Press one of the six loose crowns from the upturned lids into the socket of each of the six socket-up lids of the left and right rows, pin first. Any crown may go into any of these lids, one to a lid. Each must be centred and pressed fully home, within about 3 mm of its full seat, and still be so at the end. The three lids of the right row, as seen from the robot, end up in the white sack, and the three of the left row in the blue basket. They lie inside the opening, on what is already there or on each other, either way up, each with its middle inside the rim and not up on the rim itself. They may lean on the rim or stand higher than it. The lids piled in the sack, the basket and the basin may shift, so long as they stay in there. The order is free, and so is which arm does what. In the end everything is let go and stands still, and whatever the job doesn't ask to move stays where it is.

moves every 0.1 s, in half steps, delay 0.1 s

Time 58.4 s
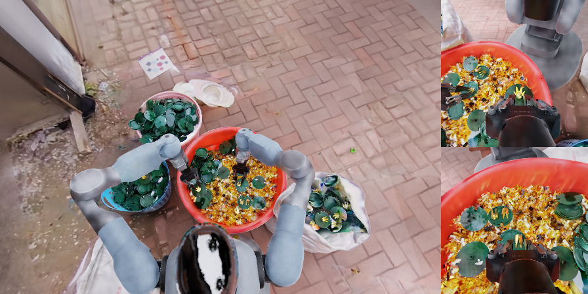C566 R522840339493584447404510527024e573724323 L464808326537584460417510446020e377712299

R500502498500500500479 L369502517494440498490
R502502498500500500479 L367508519496440500490
R502502500500500500479e494490504 L367518519496440500490
Re492488505 L367524519494440498490e455518393
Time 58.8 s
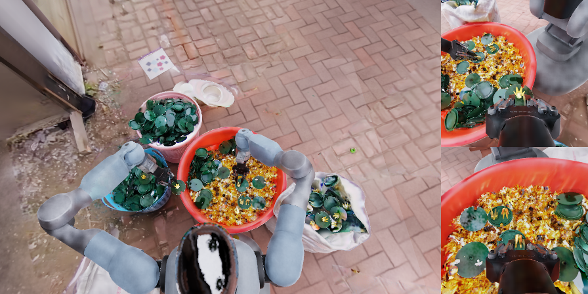C566 R521840339493584447404509527021e572724323 L438809329552582476447509415020e360712275

L365534519494438498490e465522404
L365540521494438500490
L369548519494440500490
L371554517494440500490
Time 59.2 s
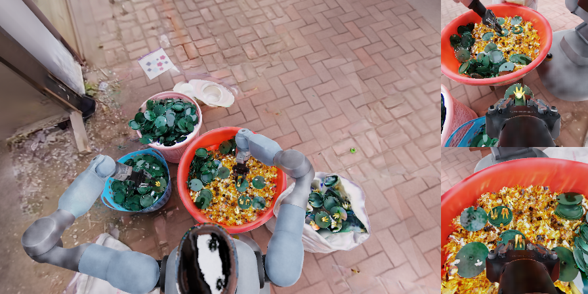C566 R521840339493584447404510527021e572723324 L413815334559581498488506401020e354714257

L371568513492440501490
L375576513494442500490
L384590508494446500490e499526486
L392602503492448501490e502532500
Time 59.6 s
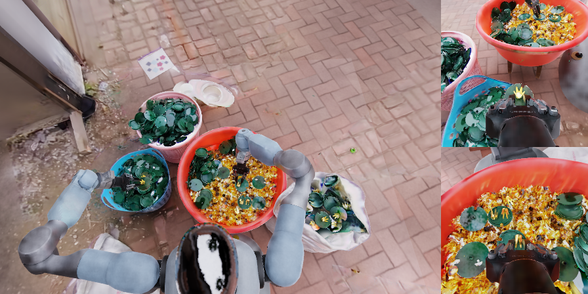C566 R521840339493584447404509527021e572723324 L389828339556580520530503405020e352716251

L424602501494460500490
L446598498494472502490
L472584494496486500490
L481572493
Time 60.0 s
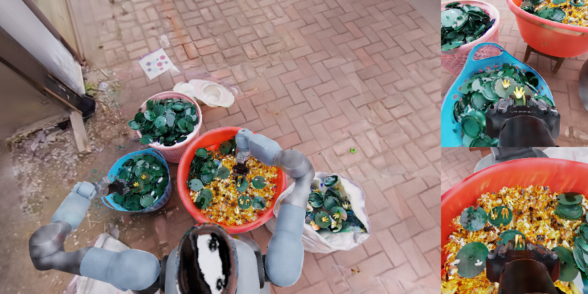C566 R521840339493584447404509527021e572723324 L377846341550581531553500415020e354723254

L487556493
L490546495
L490530497
L492520497e504518500
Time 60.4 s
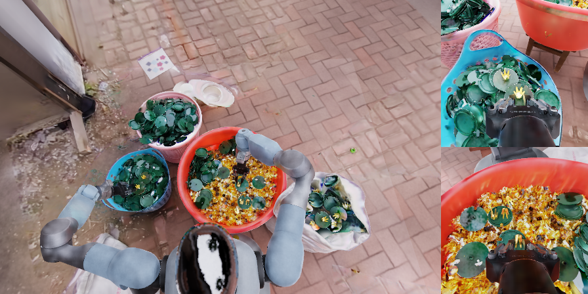C566 R521840339493584447404509527021e572723324 L376856340550581531554499416020e356728259

L494510496e502512494
L496506496
L496504496
L496504494
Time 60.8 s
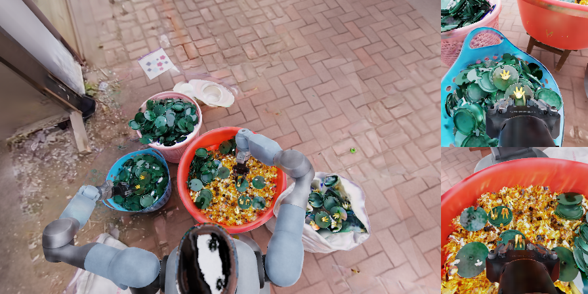C566 R521840339493584447404509527021e572723324 L375858340550581532554500416020e356730259

L496504494
L496504494
L496504496
L496504496
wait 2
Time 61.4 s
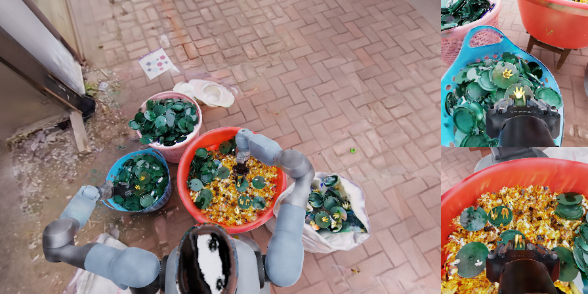C566 R521840339493584447404509527021e572723324 L375858340550581531554499416020e356730259

hold
R502482498 L500500500500500500521
R502464498 L500500500500500500521
R506440504518498497490 L502500500500500500518
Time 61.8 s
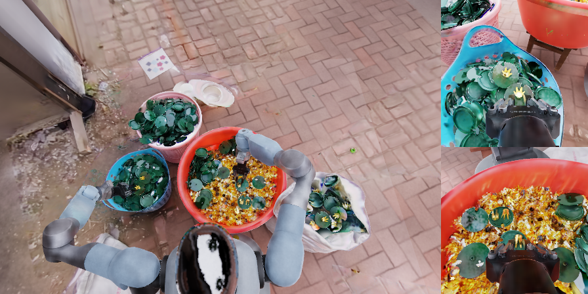C566 R522840338494584446404510527021e572723324 L375858340550581531554499416022e356730259

R515428507534498494490 L502500502500500500505
R520424499546494493490 L504480500
R525436490551492490490 L506462498
R527446484555490490490 L534428492500512496500
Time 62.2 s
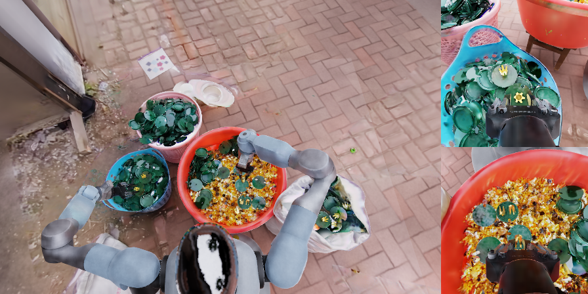C566 R528827342500596472405509530021e587706317 L374857339549582531554499416040e356729258

R531454486559490490490e580460436 L563402488500524494500
R533464484559490490490e570482441 L592392490503536488500
R529474480557492490490 L607400485503542484500
R529484480557492490490 L617412482507544483500
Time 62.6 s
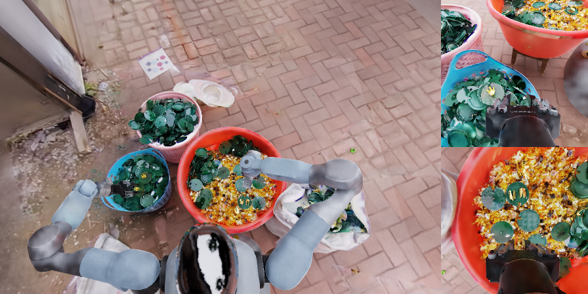C566 R537820344511598518404505529021e601698307 L387839334558579519536495407040e353722252

R533492482555492488490 L619416482511544485500
R531502478545494489490 L623424478513544485500e499506492
R527512478539494491490e501550508 L625428477517544485500e500512494
R523514484530496492490e506562502 L628436473523544486494
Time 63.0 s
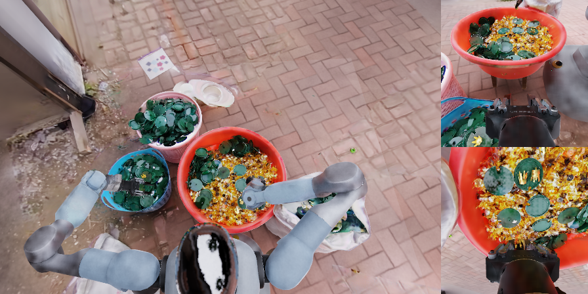C566 R544817345516581557403501526021e603700305 L410824329569572504505500400040e353721252

R519522479518500495490 L630440471527544490494
R512516493518498497490 L634442473532544494494
R512520493516498497490e521572479 L637442475536544496500
R514526493510502497490e526568470 L640448470542544499500
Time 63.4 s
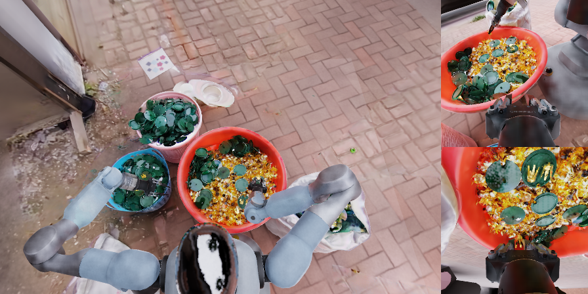C566 R547820344517570569403501524021e603710306 L431815324572569496479517404034e353721252

R512528493 L640452470546544505500e505518508
R504514500 L636458469547544509500e507524518
R502502504e520524475 L634462469549542511500
R500498504e526528466 L624472467549542517500
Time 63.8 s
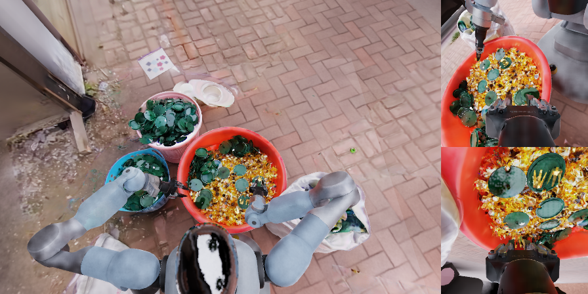C566 R549824343519567572403501524021e607720302 L460807320566575498447545428033e355725256

R504502500 L620474470549542519500
L612480472548540523500
Re516522475 L606490471546540525500e555558596
Re524532464 L602500473544542527500e576566609
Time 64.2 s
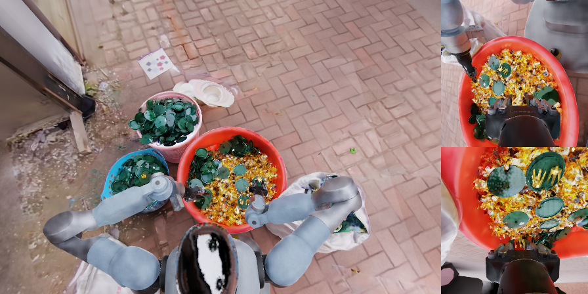C566 R549824343519567572403501524021e609723298 L481805317552585510422552465033e361731271

R504502498 L599508475542538529500
L591524476540538531500
L585536476538540533500
Re520530465 L563556484530532528500
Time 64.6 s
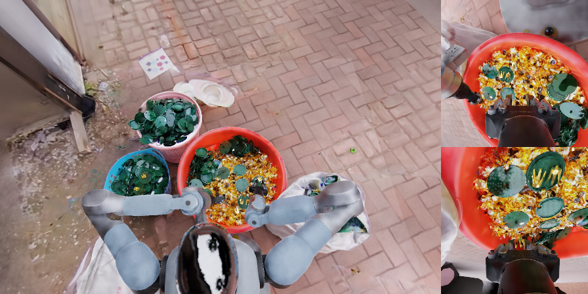C566 R549824343519567572403501525021e612726295 L499809314537589526407537504033e381742294

Re521534460 L547572491522524523500
R504502496 L520564497511510513500
L510546495e523498514
L500522502e507488510
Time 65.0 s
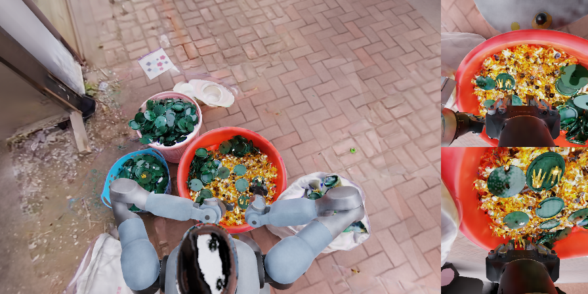C566 R549824343519567572403501525021e614729291 L508820312530589534405524521033e398747305

Re509516481 L498506502
Re507514483
hold
hold
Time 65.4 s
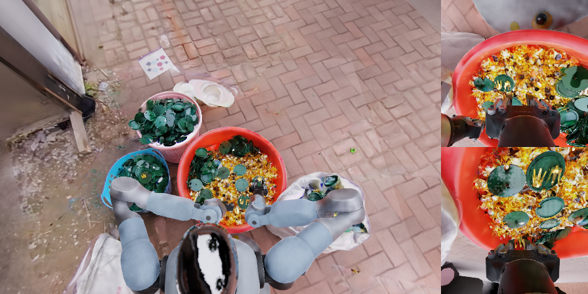C566 R549824343519567572403501525021e614731289 L508822313529589534405523521033e398746306

hold
R500502500
R500504500
R502518500
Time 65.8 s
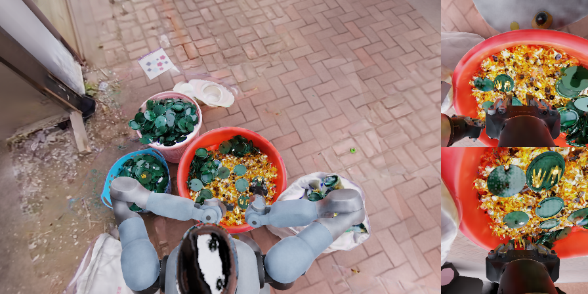C566 R549824343519567572403501525021e615731289 L508822313529589534405523521033e398746306

R504530502e503530482
R506538500e504536476
R510540499
R506534502
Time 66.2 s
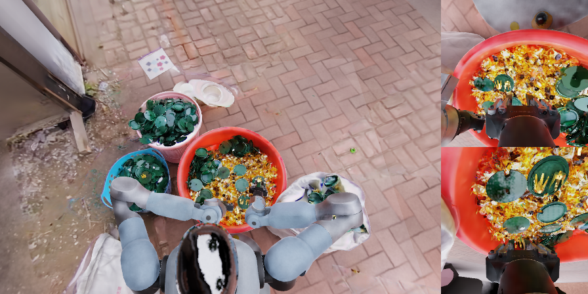C566 R549829343519567572403501525021e615736286 L508822313529589534405523521033e398746306

R502528502
R502524500e501526482
R504524498e504528476
R506522498
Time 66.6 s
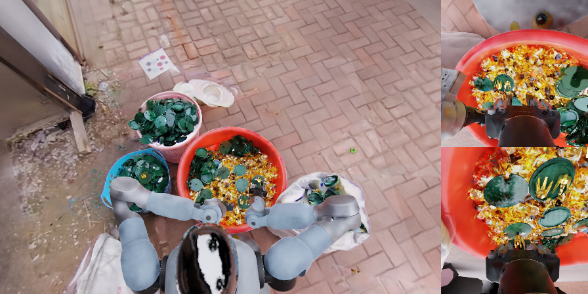C566 R549834344518566573403500524021e614739285 L508822313529589534405523521033e398746306

R508518495
R508516495
R508514495e501510490
R508514495e501510492
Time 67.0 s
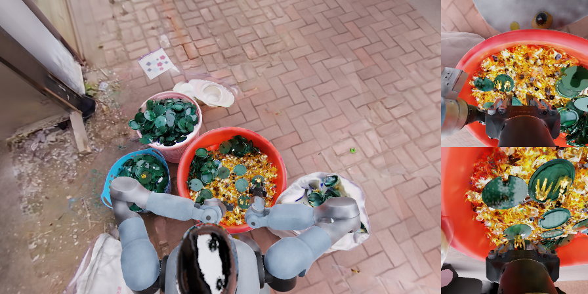C566 R549834344518566573403500524021e615741283 L508822313529589534405523521033e398746306

R508514495
R506486496
R504458494
R500442496
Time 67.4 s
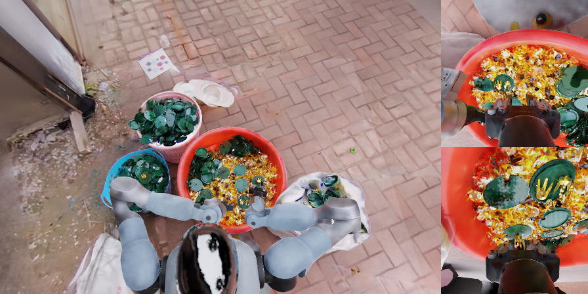C566 R550833343519567572403501525021e615741282 L508822313529589534405523521033e398746306

R492438503e515488481
R494464502e511496483
R496490498
hold
